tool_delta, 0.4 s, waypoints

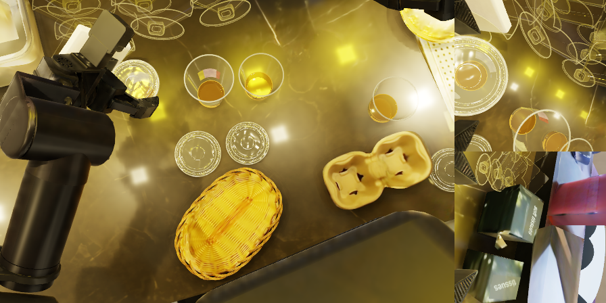R 264 622 416, -41 57 71, 86 -2 51, 103. L -174 795 263, 31 89 33, 74 -1 -68, 103. Camera 902, 0 99 16, 100 0 0

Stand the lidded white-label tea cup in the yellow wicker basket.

L475501495510525487500
